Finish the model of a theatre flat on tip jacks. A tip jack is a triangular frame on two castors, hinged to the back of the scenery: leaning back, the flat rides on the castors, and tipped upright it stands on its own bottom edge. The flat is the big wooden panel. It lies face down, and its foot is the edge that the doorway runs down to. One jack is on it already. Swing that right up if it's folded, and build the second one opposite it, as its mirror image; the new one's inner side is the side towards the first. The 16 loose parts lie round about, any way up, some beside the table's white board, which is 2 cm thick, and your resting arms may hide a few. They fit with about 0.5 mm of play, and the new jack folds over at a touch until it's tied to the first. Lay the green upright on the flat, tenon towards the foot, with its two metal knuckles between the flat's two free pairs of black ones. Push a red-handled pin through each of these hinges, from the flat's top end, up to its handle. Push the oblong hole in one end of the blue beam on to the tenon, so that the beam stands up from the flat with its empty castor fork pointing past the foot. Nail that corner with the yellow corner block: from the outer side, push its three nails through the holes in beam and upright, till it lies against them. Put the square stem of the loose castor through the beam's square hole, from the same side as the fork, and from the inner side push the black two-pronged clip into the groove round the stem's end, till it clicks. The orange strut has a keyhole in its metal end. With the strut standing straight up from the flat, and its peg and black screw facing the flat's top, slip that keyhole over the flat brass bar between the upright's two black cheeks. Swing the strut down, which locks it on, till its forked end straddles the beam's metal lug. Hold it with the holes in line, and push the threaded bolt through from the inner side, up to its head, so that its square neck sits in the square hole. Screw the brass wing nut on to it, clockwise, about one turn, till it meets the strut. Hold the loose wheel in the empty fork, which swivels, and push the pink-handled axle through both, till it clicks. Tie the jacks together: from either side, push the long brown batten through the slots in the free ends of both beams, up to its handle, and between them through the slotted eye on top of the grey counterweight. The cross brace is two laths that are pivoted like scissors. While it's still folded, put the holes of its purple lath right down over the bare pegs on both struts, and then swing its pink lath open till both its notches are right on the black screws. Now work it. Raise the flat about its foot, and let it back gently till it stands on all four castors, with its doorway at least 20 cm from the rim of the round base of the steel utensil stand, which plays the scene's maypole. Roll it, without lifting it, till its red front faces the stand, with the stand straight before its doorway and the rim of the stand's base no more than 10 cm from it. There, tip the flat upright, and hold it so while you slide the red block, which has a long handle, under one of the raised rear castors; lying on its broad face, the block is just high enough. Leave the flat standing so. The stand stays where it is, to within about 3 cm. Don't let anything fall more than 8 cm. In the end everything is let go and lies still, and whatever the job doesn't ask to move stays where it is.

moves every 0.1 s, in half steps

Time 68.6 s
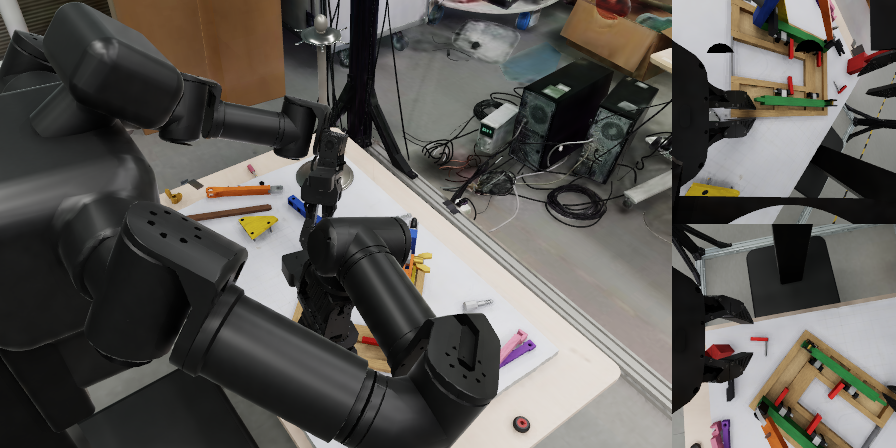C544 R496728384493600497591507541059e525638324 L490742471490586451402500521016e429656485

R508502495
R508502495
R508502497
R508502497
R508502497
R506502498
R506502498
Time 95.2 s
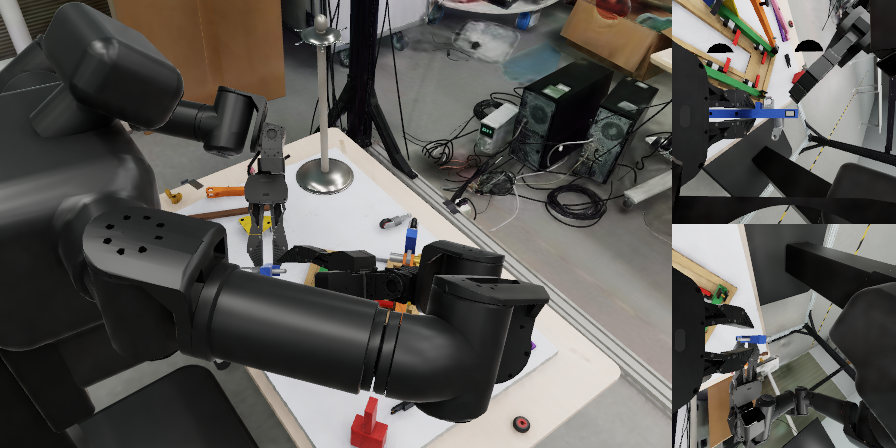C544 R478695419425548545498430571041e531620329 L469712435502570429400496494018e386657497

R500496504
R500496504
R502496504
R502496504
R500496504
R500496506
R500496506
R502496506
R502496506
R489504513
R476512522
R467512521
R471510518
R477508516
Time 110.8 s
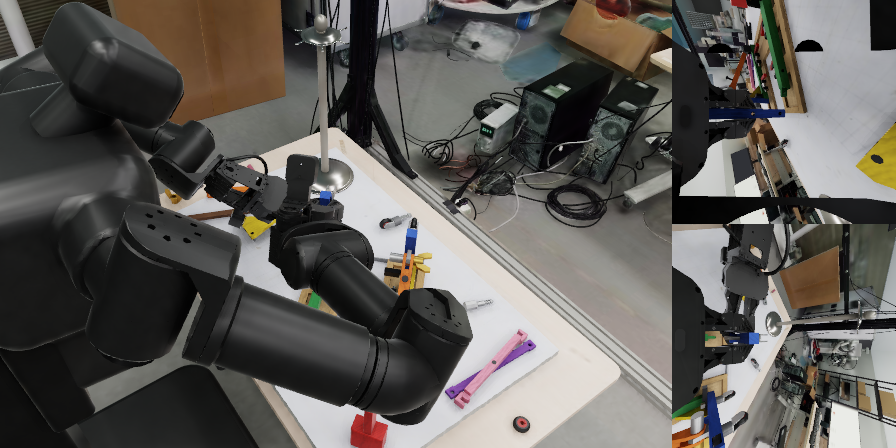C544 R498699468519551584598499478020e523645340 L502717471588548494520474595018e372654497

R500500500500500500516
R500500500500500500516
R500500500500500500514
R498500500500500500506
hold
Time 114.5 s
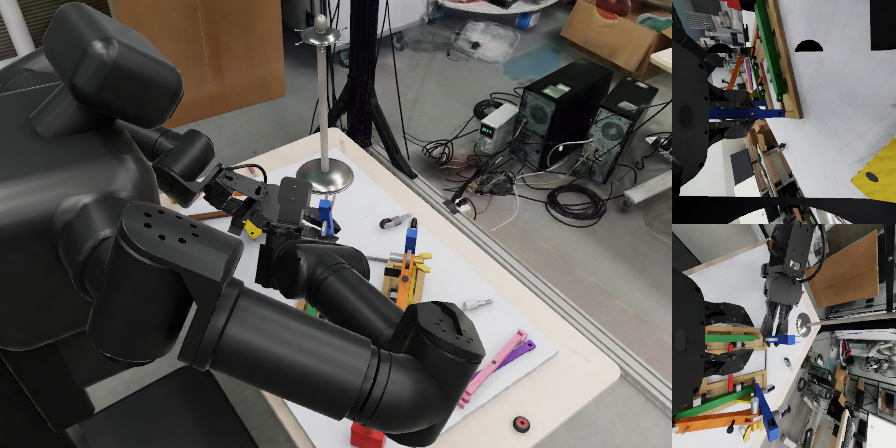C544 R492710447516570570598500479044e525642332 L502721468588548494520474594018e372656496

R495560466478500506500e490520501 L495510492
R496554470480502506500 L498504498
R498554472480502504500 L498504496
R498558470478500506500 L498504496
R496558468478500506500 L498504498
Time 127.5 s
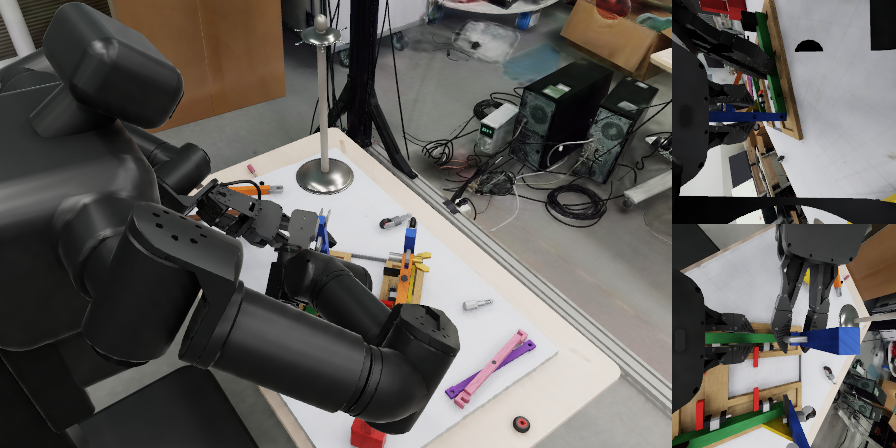C544 R491739441510586549598500479020e520650340 L499723459587548494520476595031e372659493

R504502498 L498502504
R504502498
R504502498
R504502498
R504502498
R504502498
R504502498
R504502498
R504502498
R504502498 L472488506500498502500
R504502498 L447474510498496504500
R504502498 L438466507496496504500
R504502498 L449478514491488513540
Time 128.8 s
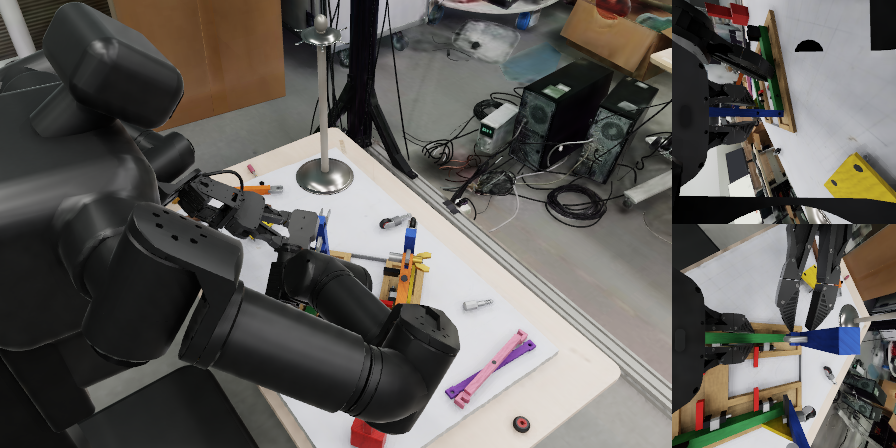C544 R491739441510586549598500479020e520650340 L488720462585553497517478596036e366652496

R504502498 L458496523486482521540
R504502498 L470496528486480523540
R504502498 L472498530486478523540
R504502498 L478496530486478521537
R504502498 L476500532486478523526
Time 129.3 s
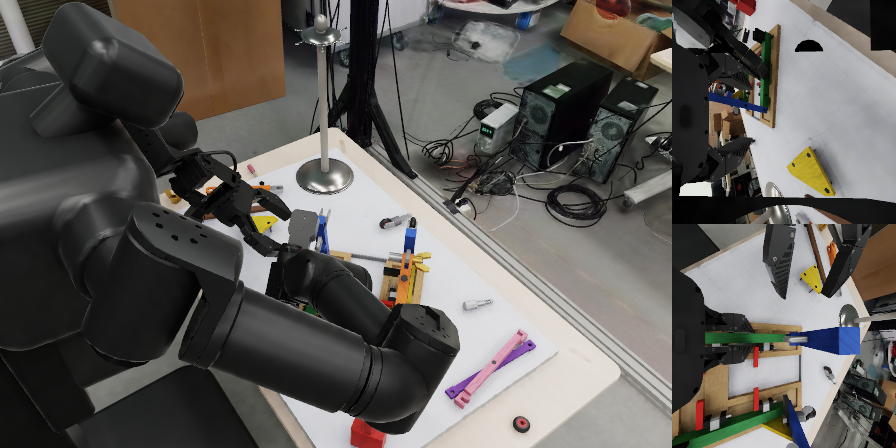C544 R491739441510586549598500479020e520650340 L478722468570571503500495600098e366647499

R504502498 L477500538486478523513
R504502498 L479500536486478521500
R504502498 L477500538488478523500
R504502498 L475502536486478523500
R504502498 L479502536486478521500
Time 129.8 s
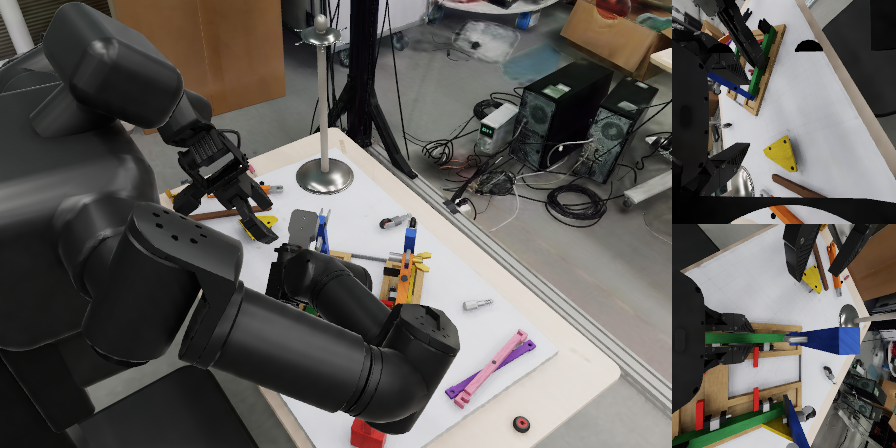C544 R491739441510586549598500479020e520650340 L469724476551586504479507598108e369645501

R504502498 L477504536486478523500
R504502498 L476502534486478523500
R504502498 L477502536486476523500
R504502498 L476504534486476525500
R504502498 L476506532486478525500
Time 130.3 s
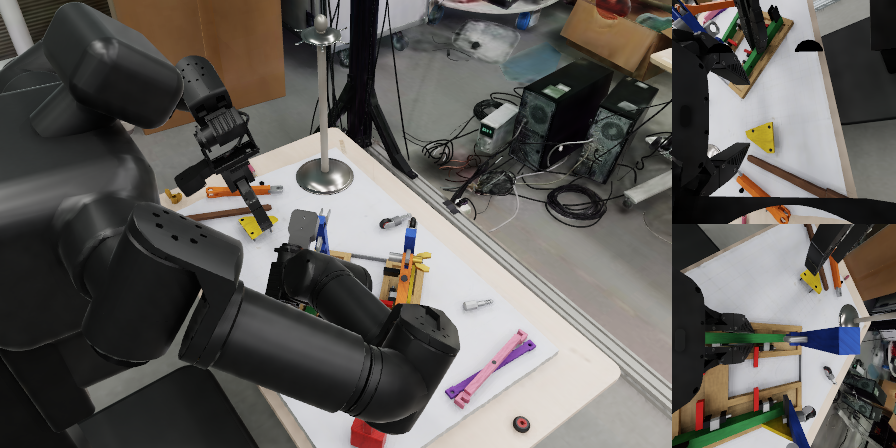C544 R491739441510586549598500479020e520650340 L461726484528596500457513589107e374645502

R504502498 L474506532484478523500
R504502498 L472506532484478523500
R504502498 L476506532488478523500
R504502498 L482506525489482519500
R504502498 L485504517489486515500
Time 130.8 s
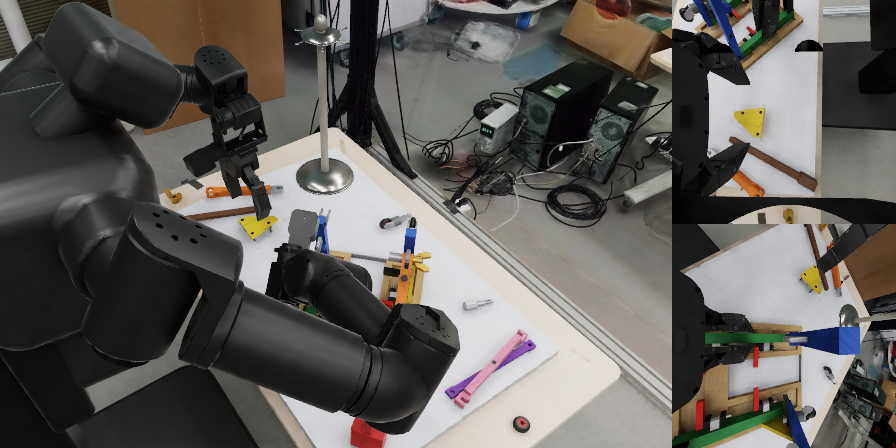C544 R491739441510586549598500479020e520650340 L454727490510599492440513579107e378646503

R504502498 L493502511494492506500
R504502498 L497502508496494504500
R504502498 L493500509494494506500e510510497
R504502498 L493500509495494508500
R504502498 L494502506494492506500
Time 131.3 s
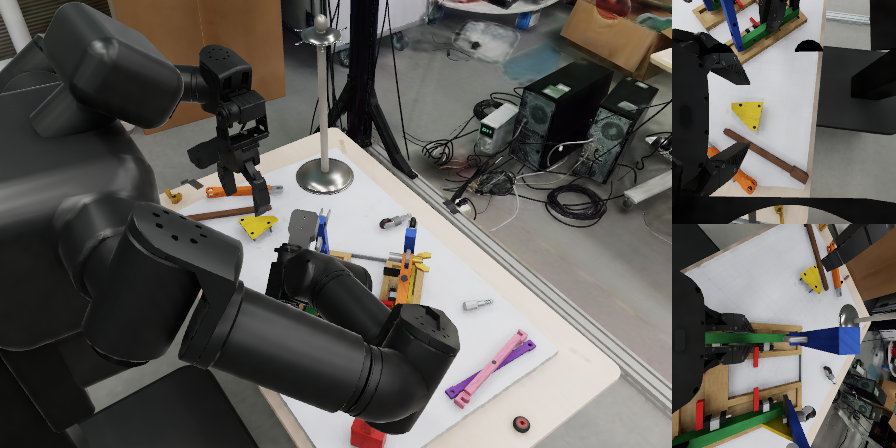C544 R491739441510586549598500479020e520650340 L451728493503599487433512573107e380647503

R504502498 L494502506494494506500
R504502498 L494500506494494506500
R504502498 L498500504496494504500
R504502498
R504502498 L504498500
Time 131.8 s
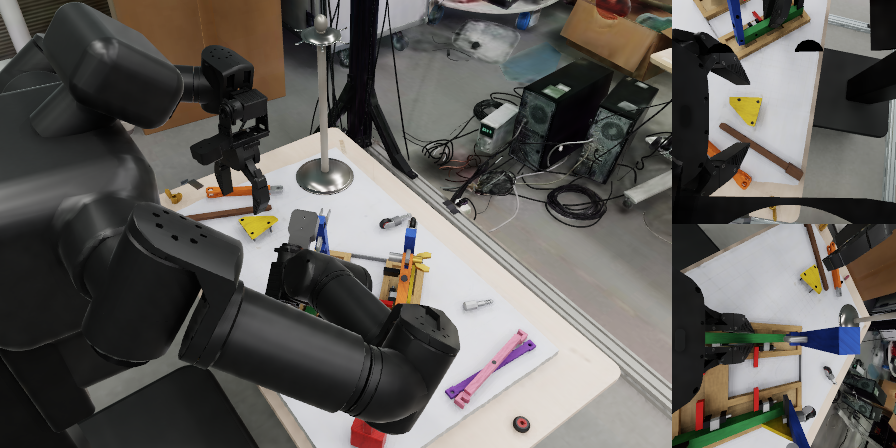C544 R491739441510586549598500479020e520650340 L449728495499599484429511570107e381648503

R504502498 L506498498
R504502498 L506498498
R504502498 L506498498
R504502498 L504498498
R504502498 L504498498
R504502498 L504498498
R504502498 L504498498
R504502498 L504498498
R504502498 L504498498
R504502498
R504502498
R504502498
R504502498
R504502498 L502524498
R504502498 L504542494
R504502498 L499546492
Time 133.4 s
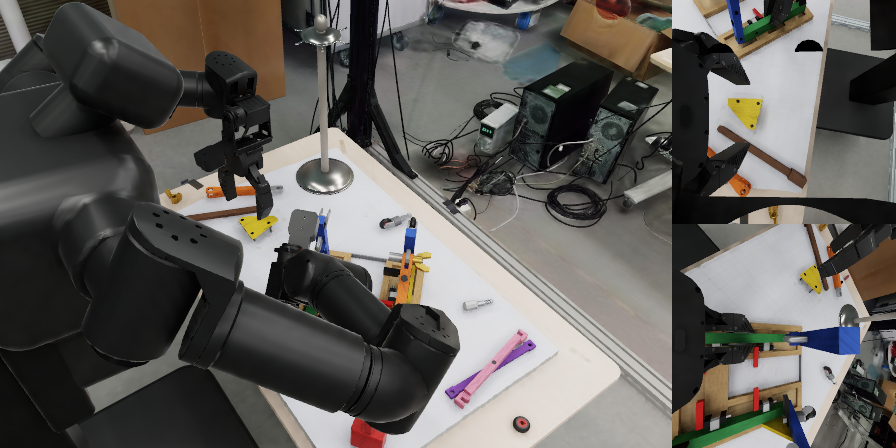C544 R491739441510586549598500479020e520650340 L451732494500599484429511570107e383649502

R504502498 L500538494
R504502498 L498530496
R504502498 L498526494
R504502498 L496522496
R504502498 L496518496
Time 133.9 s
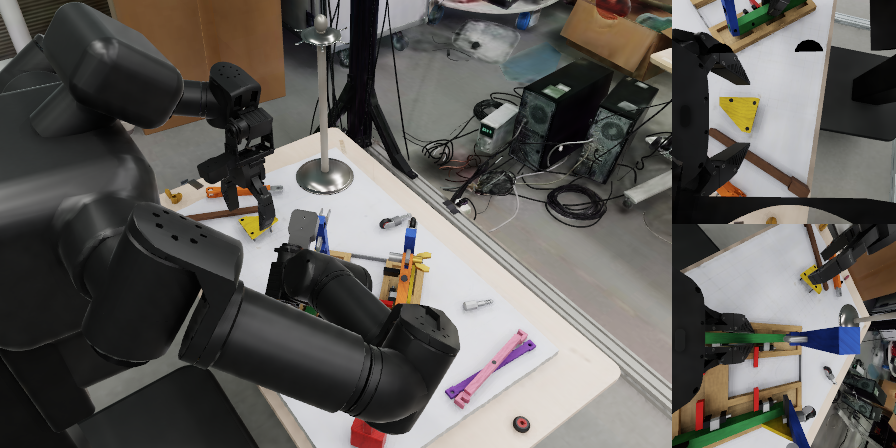C544 R491739441510586549598500479020e520650340 L452739493500599484429511570107e385653500

R504502498 L496516498
R504502498 L496516496
R504502498 L496516496
R504502498 L496516496
R504502498 L496512498
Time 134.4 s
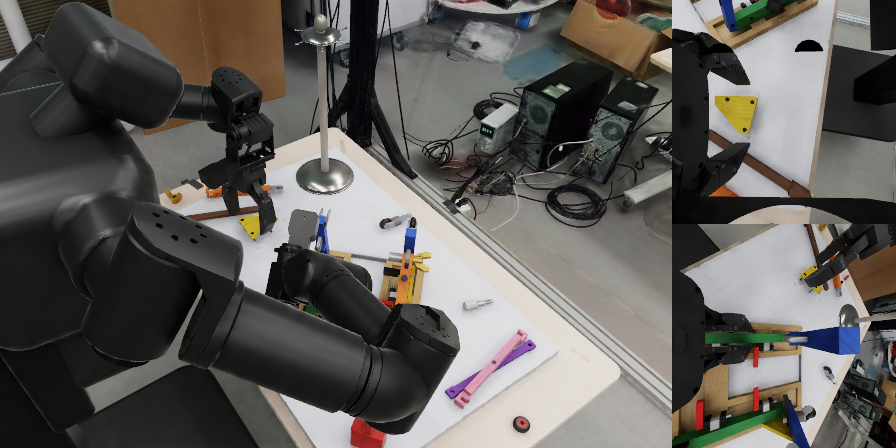C544 R491739441510586549598500479020e520650340 L452742493500599484429511570107e386654500

R504502498 L496506498498502502460
R504502498 L496504498498502502460
R504502498 L498502500500500500460
R504502498 L498500502500500500460
R504502498 L498502502500500500460
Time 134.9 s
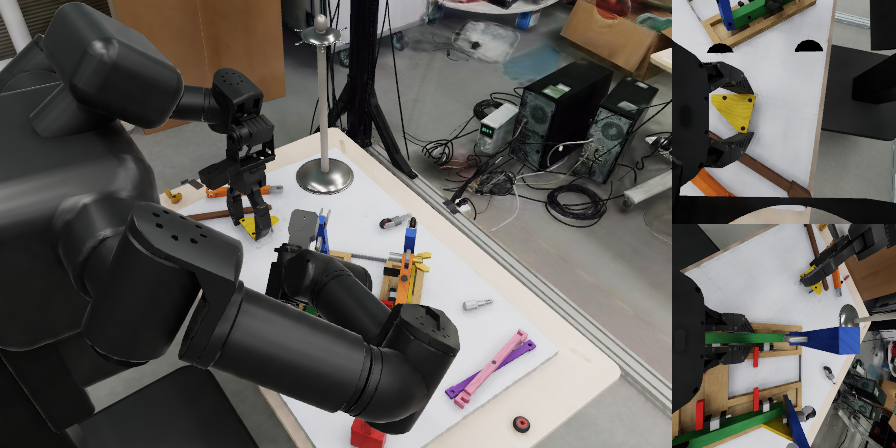C544 R491739441510586549598500479020e520650340 L451743492499599483430511570076e386654499

R504502498 L498502502500500500460
R504502498 L498500500500500500460
R504502498
R504502498
R504502498
R504502498
R504502498
R504502498
R504502498
R504502498
R504502498
R504502498
R504502498
R504502498
R504502498
R504502498500502500515
R504502498500502500515
R502502498498500500513
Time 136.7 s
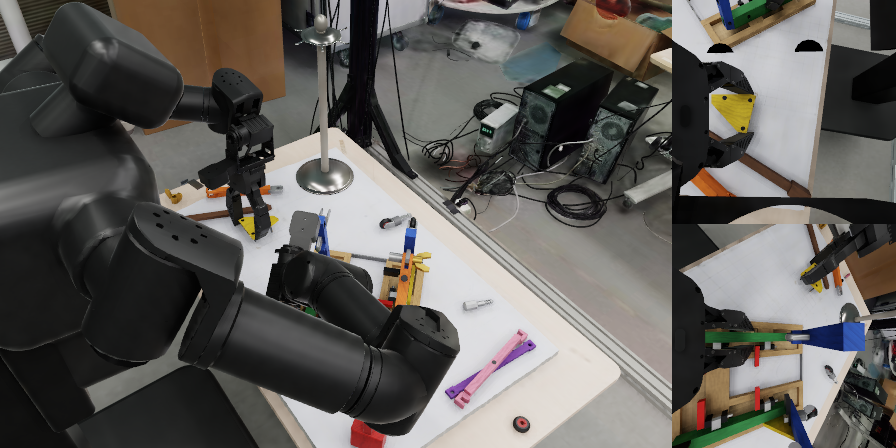C544 R491739440511587549598500479031e520651340 L451743493499599483430511570076e386654500

R500498502500500500506
R500496504
R500496504
R500496502
R500496502
L502472498500502500490
L504442496502504498490
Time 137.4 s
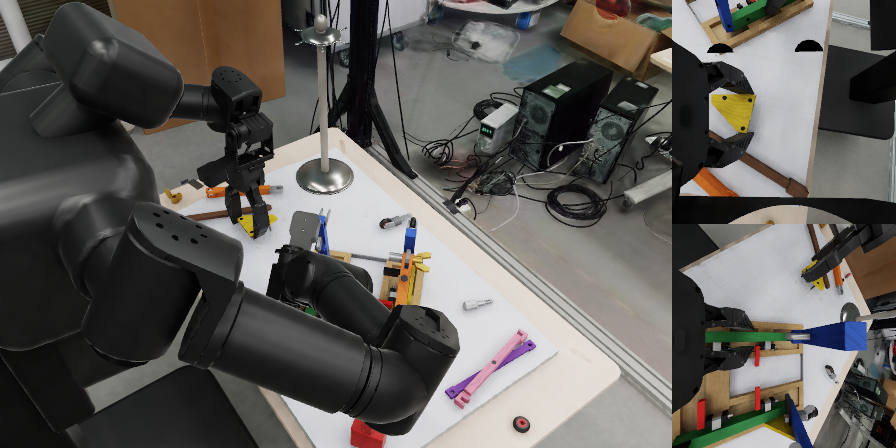C544 R491740440511587549598500478034e520650339 L451740492498599483430511571076e385653500

L510426497502506496490
L510450499
R497456482500496498500 L521446486503516492490
R495416460502490496500 L530428470503530486490
R504412476507478489500 L539414461502538480490
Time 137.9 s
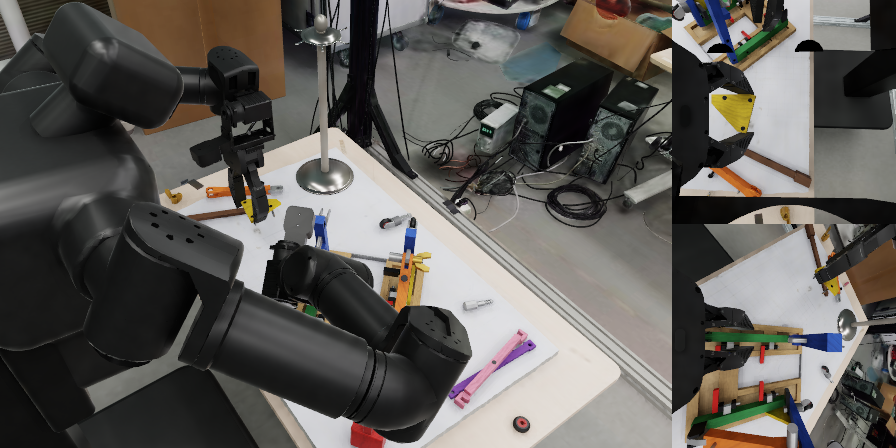C544 R490730435509586550599498485034e523646335 L455723487503599484444515581076e385648503

R514430493509470483500 L537416465505536482490
R516444501509466483500 L537426465505536482490
R514452499507464483500e512466475 L537436463503538482490
R516454497505464482500e510468473 L535448461503538482490
R514448503507466483500 L537458463503536482490
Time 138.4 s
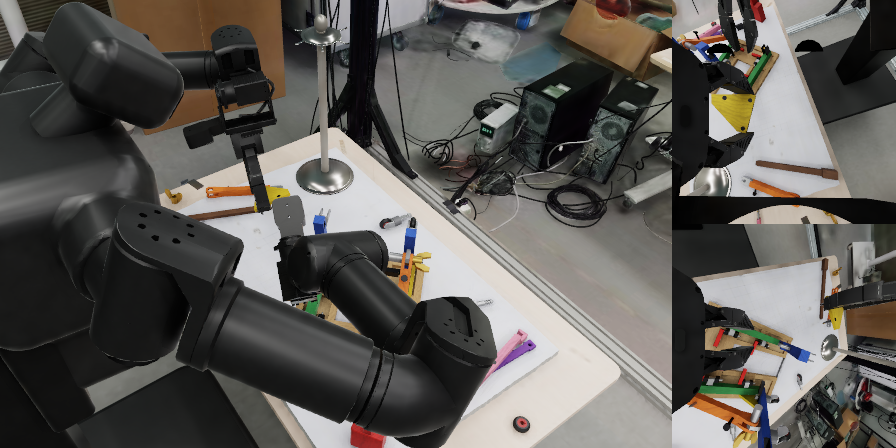C544 R493717434504582557597484516034e527636328 L463707478514598484476519595076e390646504

R518444505509466483500 L537466463503536484490
R518448501509466481500 L537470461505536484490
R516454495507466481500 L535472461505536482490e536492501
R512456495507466483500 L535472461503536482490e536490501
R516456495507466483500 L535470465505536482490
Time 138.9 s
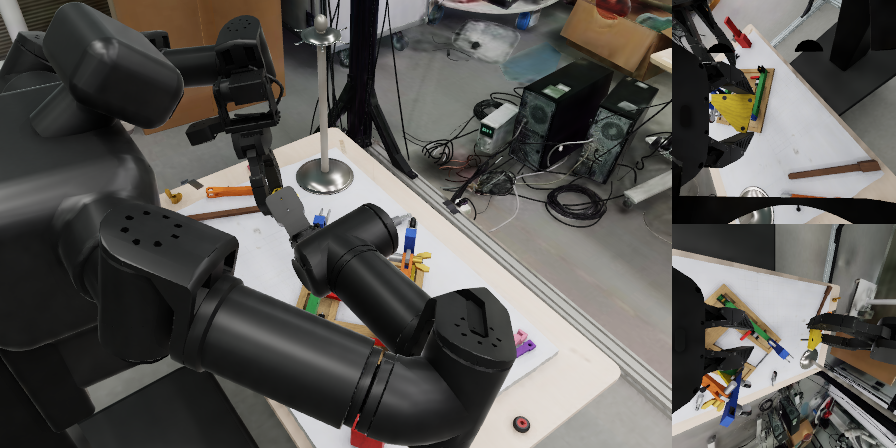C544 R496704435497577564584467544034e528625320 L472700468523595481511517598076e399645504

R514456493505466484500 L535472461503536482490
R516456495505466484500 L535470461503536482490
R514454497507466483500e489478459 L537470463503536482490
R516456495507466483500e487484459 L537470461503536482490
R514454497507466483500 L538466467507538481490
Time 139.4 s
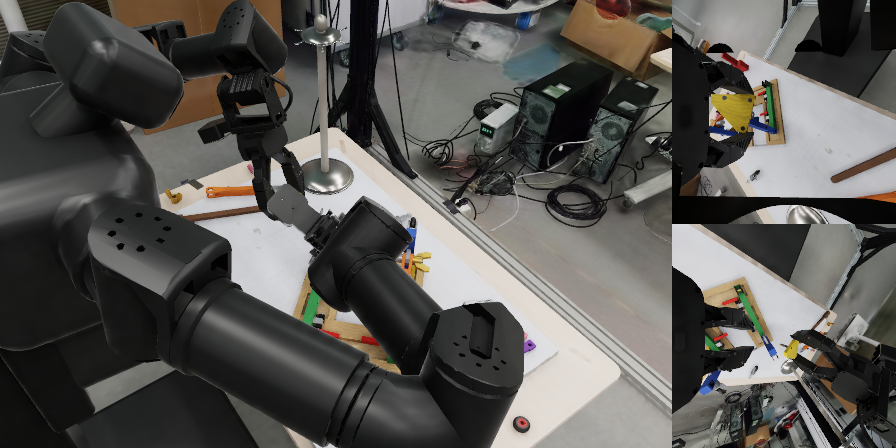C544 R498692434486575565559453566034e526618311 L480694458530592473544512589076e408642504

R520454498507468481500 L533468463507538481490
R520458496507468483500 L531470462505538482490
R520458496507468483500 L531470460505538482490
R522458496507468483500 L531470460505536482490
R520456498507468483500 L531478458505536482490
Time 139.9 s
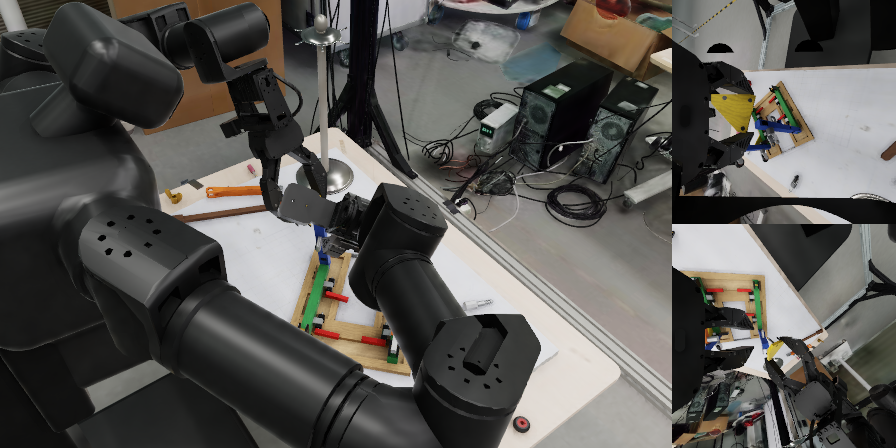C544 R500681433476573564528442577034e524614306 L489688449535588466571499570076e412636505

R524454500507468483500 L531488458503538482490e495452514
R524450502509468481500 L525504458505538484490e491446517
R524448504509468481500 L524514468507536485490
R520448504507466481500 L523524460505536486490
R522448504509466481500e512498525 L525532462505536486490
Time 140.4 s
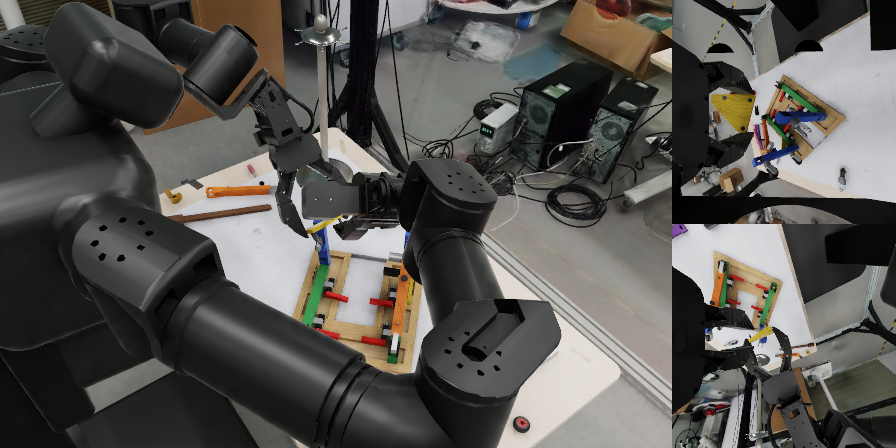C544 R504670432467574559493436577034e525610308 L498689438536583457589484543076e411629507

R522448504509466483500e512500529 L523534460503536486490
R518452505509466483500 L525536464503534486490
R518492495505474492494 L513524481502520494490
R515524485500484500494 L502510496
R512542479496490502500 L504498502
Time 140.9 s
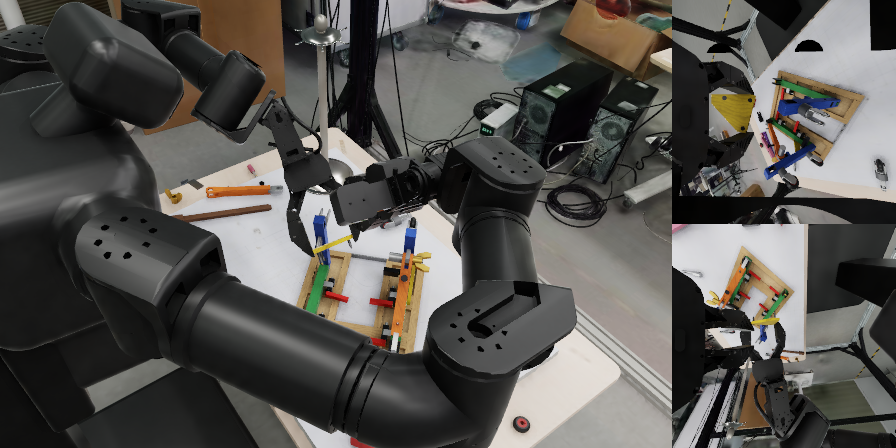C544 R507665430460574554471434570030e528611314 L501695432533581451594477525076e412629507

R503528488496494502500 L504498500
R503524490496496502500
R503524488498494502500
R503526488498494502500
R503522492498494502500
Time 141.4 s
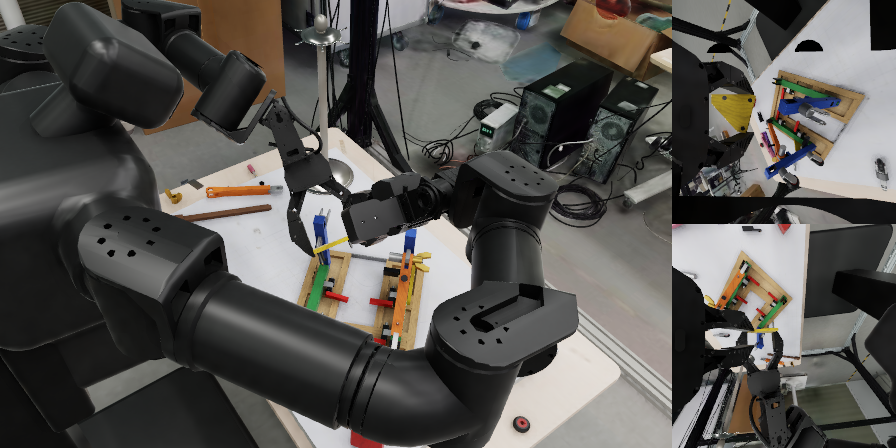C544 R508672426456575550467435569029e528613316 L501695432533581451594476525076e412629507

R502518494
R502516494498498500500
R501516492498496500500
R502516494
R502516494498498502500
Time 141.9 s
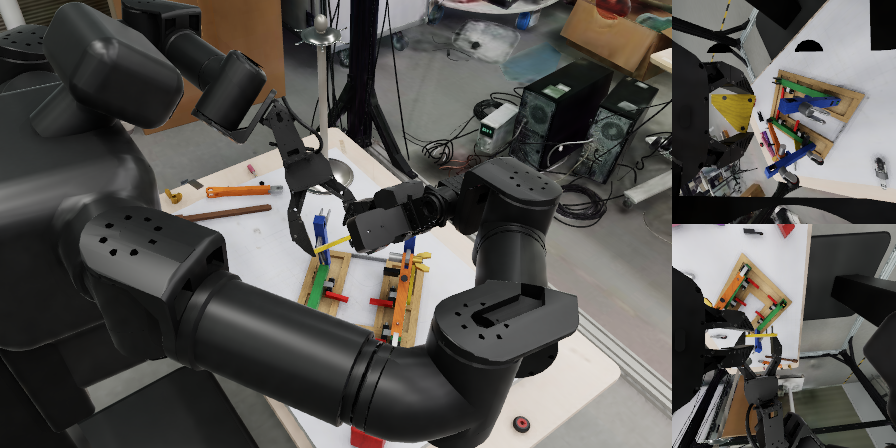C544 R508675425454575548465435568029e529614318 L502694432533581452594476525076e413629507

R500510496
R502506498
R500504500
R500504500
R500504500
R500504498
R500504498
R500504500
R500504500
R500504498
R498504498
R498504498
R500504498
R500504500
R500504500
R492518507
R485530513500498502500
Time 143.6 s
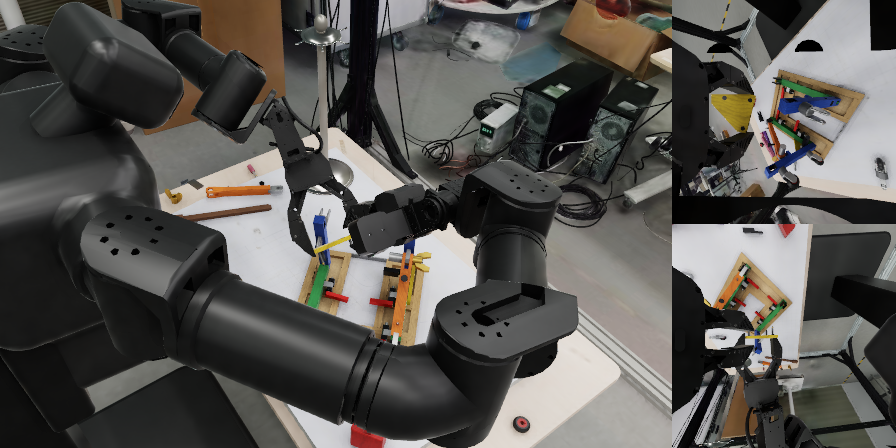C544 R508677426454575548465435568029e529615319 L502694432533581452594476525076e413629507

R479534514
R485530511502498502500
R489524509
R494514504
R494508506
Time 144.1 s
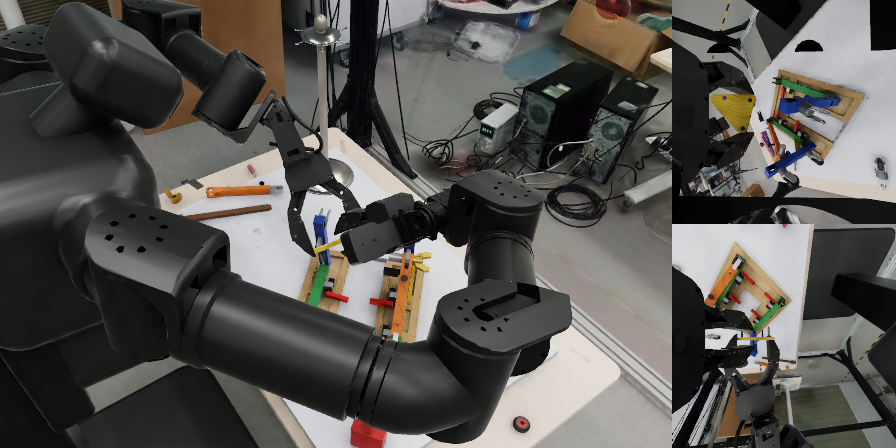C544 R505683428452574548465434567029e529617321 L502694432533581452594476525076e413629507

R494510506500500502500
R492512507
R494512506
R494512506502498502500
R492512507
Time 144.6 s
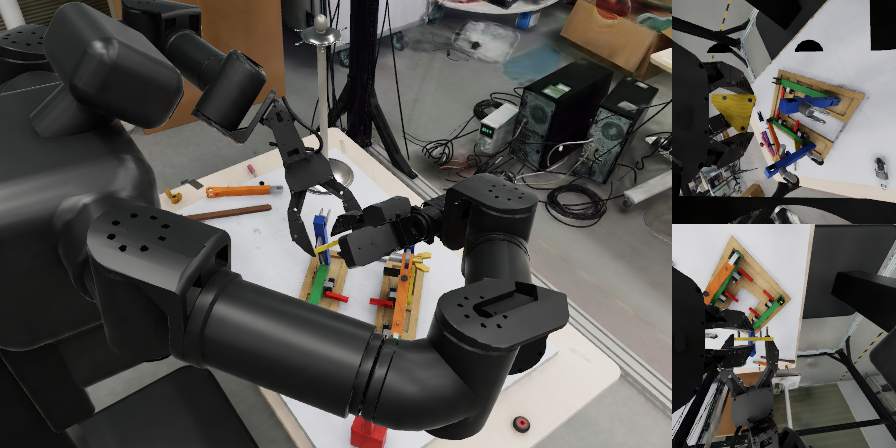C544 R503685429451573548465433566029e530618323 L502694432533581452594476525076e413629507

R496508504
R500502504500500500471
R500500504500500500471
R500500502500502500480
R504502500500502498493
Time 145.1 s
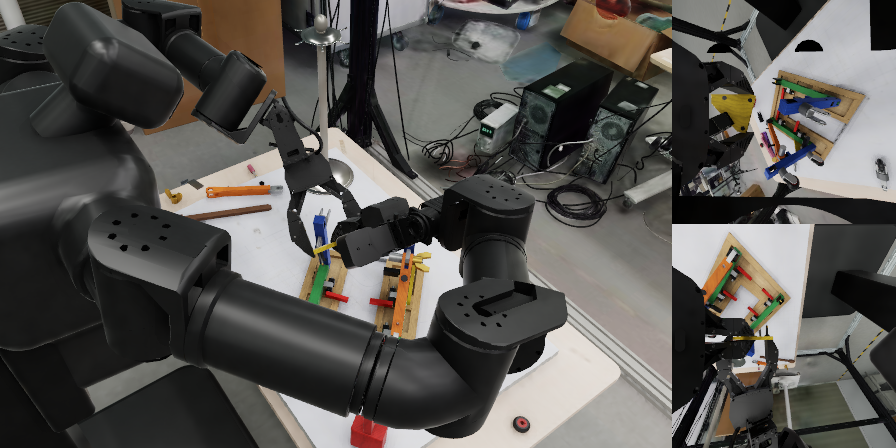C544 R502686429450572548466433565007e530619323 L501695432533581451594477525076e413629507

R504502500500500498493
R504502500500500500493
R504502500
R504502500
R504502500
R504502500
R504502500
R504502500
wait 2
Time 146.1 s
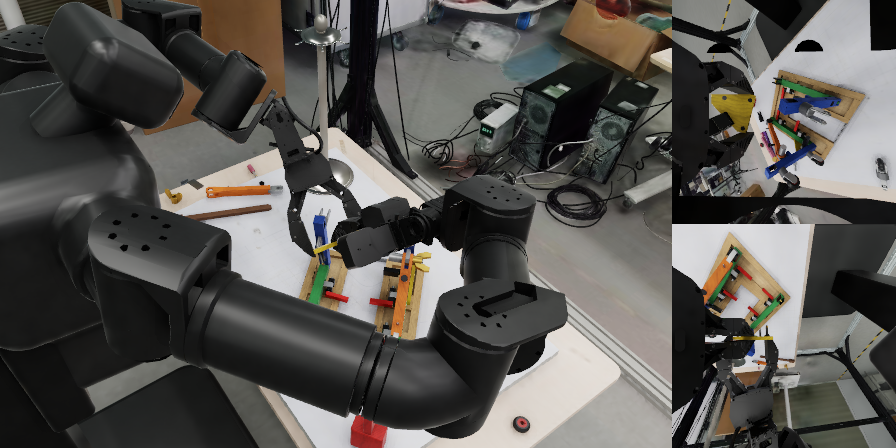C544 R503685429450572548466432565007e530619323 L502694432533581451594476525076e413629507

hold
hold
L500500502500500500518
L500500502500500500518
L498500500500500500516
R492494503 L498500496500500500508
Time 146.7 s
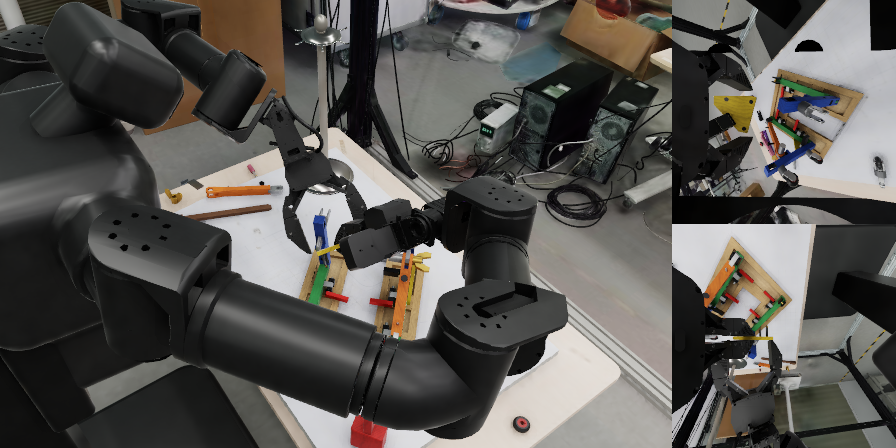C544 R504686429451573548465433566007e530619323 L502694433534581452594476525091e412629507

R492494503 L498502496
R492496503 L496502494
R494498502 L495502492
R496498502 L495502492
R496498500 L496502494
R496498500 L495502492
R496498500 L495502492
R496498500 L495502492
R496498500 L495502492
L495502492
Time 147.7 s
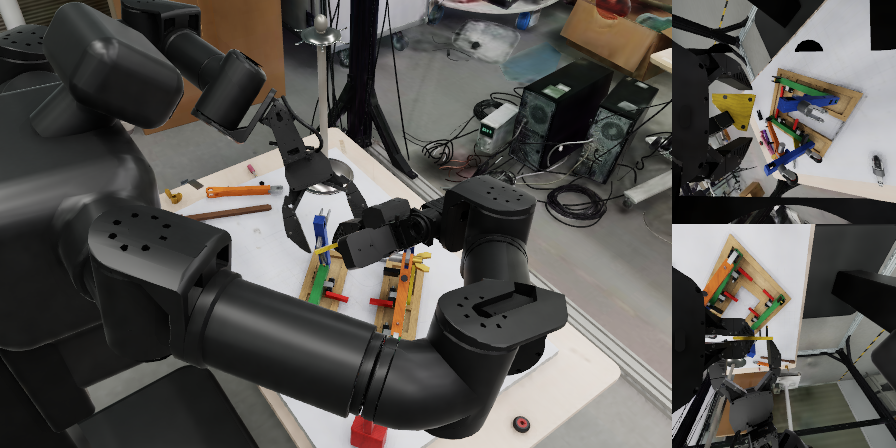C544 R503686429451572548466433565007e530619323 L502694433534581452594475526093e412629507

L496502494
L496502496
L498502498
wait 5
L489482511
L482460523
R515478487 L488452529
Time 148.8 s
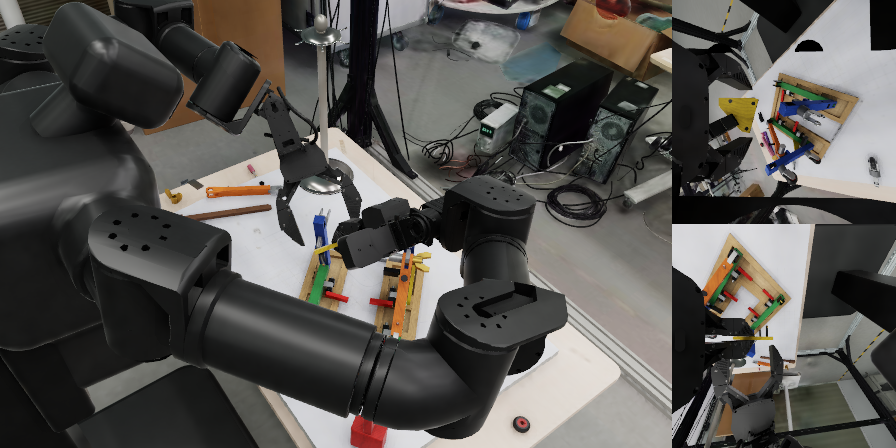C544 R503685429450572548466433565007e530619322 L499690435533581452594477525093e409627508

R530456472 L492458523
R546448466 L489464519
R531468480 L495474512
R527468480501500492493 L497474518512508505460
R526454468505498488493 L494470527525516510460
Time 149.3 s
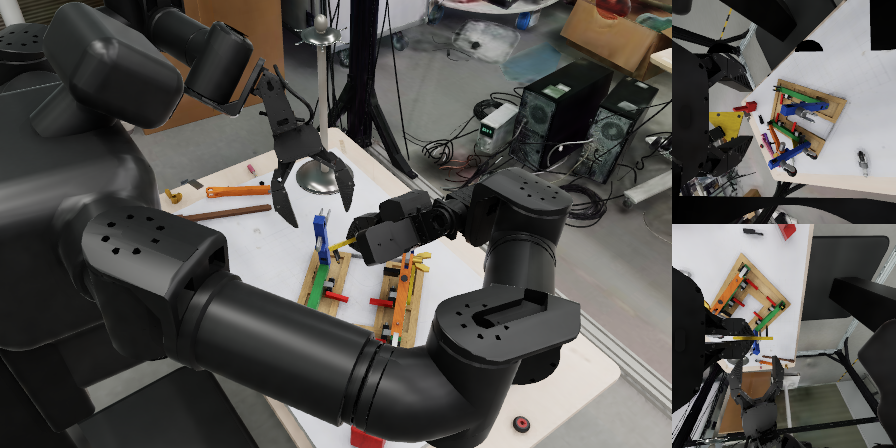C544 R510675421452573548463433565007e529615317 L496683440528585455596479520079e408622509

R522462478505498490493 L506472524518510503460
R494496504509496481493 L502496526519512507476
R467522519514494471493 L497514534527518512490
R451530520518490467493 L499518536531518512500
R449534520516490467493 L495524537531518512500
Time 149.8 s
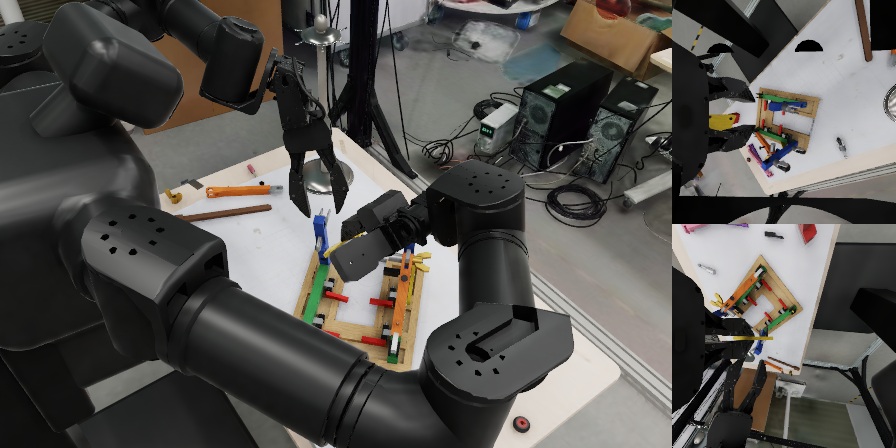C544 R506678423467577554446438556007e526614310 L495685447515595472599485501047e416613507

R448536522516490467493e491526481 L495528537531520512500
R448536522516490467493e491530485 L495528537531520512500
R449536518514492471493 L497544534529518512500
R453534516514492475493 L496560532527516510500e544464475
R465526511511494481493 L494554525519510509500e538462477
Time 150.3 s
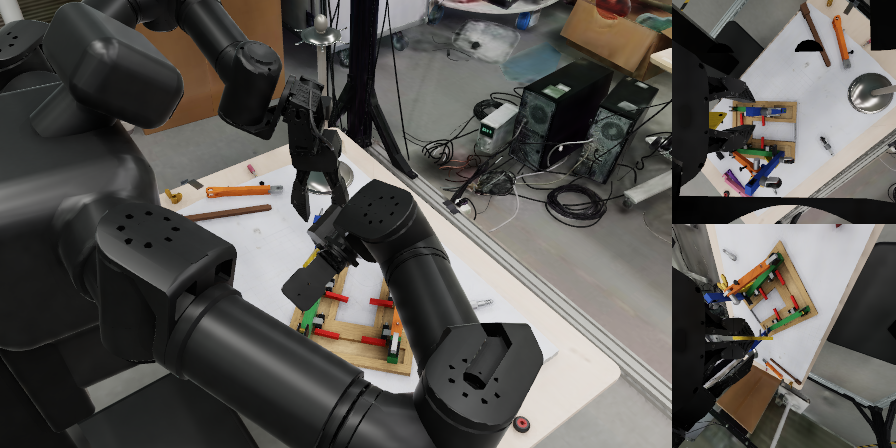C544 R497686429484576563427448545007e525619308 L494695454503600493599496483047e425607503

R462532507509494483493 L498552522512506505500
R463538511508494477493 L501562514508504501500
R461536509507494481493 L496562506504502504500
R453540512510492479493 L496548502e525492484
R453550516514492471493 L502536502e523482484
